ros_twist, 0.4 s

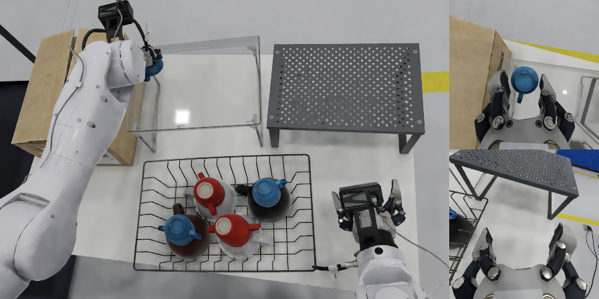R 374 -337 118, 92 7 -37, 14 -98 15, 107. L 675 143 181, 64 12 -76, 20 -98 1, 59. Camera 155 -209 887, 36 19 -91, 6 -98 -18

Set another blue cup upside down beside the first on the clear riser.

right_twist: {linear: {x: 0.000, y: 0.003, z: 0.104}, angular: {x: 0.00, y: 0.02, z: 0.03}}
right_gripper: {position: 0.107}
left_twist: {linear: {x: -0.010, y: 0.003, z: 0.117}, angular: {x: 0.00, y: 0.00, z: 0.00}}
left_gripper: {position: 0.059}
